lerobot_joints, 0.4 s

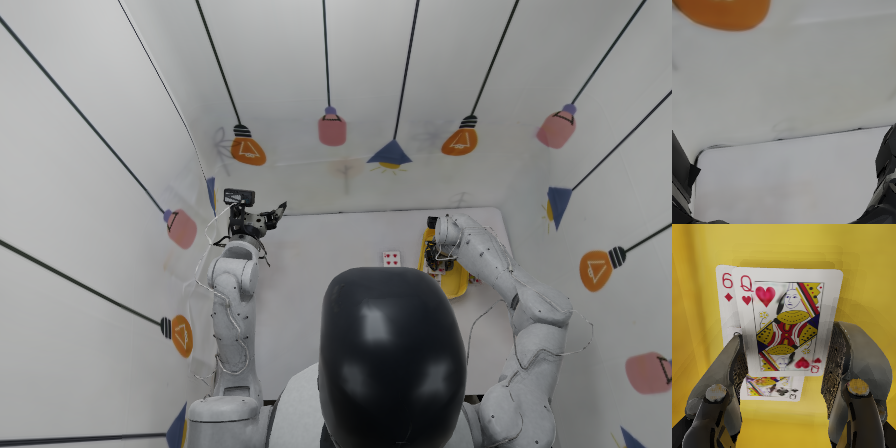R joints -16 -53 1 -60 1 31 64, 487 -281 18, 2 0 -100, -10 -99 -1, 50. L joints 72 -83 -93 -118 76 -5 -53, 556 246 339, 95 -14 -26, -14 -99 2, 120. Camera 15 35 1258, 45 1 -89, -2 -100 -2
{"right_j1.pos": -15.8, "right_j2.pos": -53.2, "right_j3.pos": 0.6, "right_j4.pos": -60.4, "right_j5.pos": 1.4, "right_j6.pos": 30.8, "right_j7.pos": 64.1, "right_grip.pos": 42, "left_j1.pos": 71.9, "left_j2.pos": -83.1, "left_j3.pos": -93.2, "left_j4.pos": -118.3, "left_j5.pos": 75.5, "left_j6.pos": -4.7, "left_j7.pos": -53.5, "left_grip.pos": 100}

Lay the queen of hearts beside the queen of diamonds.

{"right_j1.pos": -11.1, "right_j2.pos": -48.8, "right_j3.pos": 0.5, "right_j4.pos": -68.0, "right_j5.pos": 0.8, "right_j6.pos": 34.1, "right_j7.pos": 69.1, "right_grip.pos": 39, "left_j1.pos": 71.9, "left_j2.pos": -83.1, "left_j3.pos": -93.2, "left_j4.pos": -118.3, "left_j5.pos": 75.5, "left_j6.pos": -4.7, "left_j7.pos": -53.5, "left_grip.pos": 100}
